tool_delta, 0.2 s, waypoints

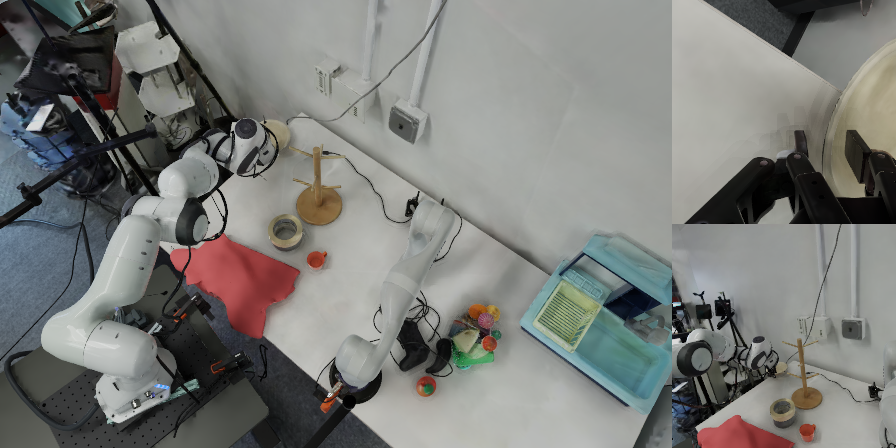R -254 1456 1048, 5 92 40, 13 -40 91, 33. Camera 1484, 1 89 45, 100 -1 0

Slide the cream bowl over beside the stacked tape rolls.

R500500500500500500476
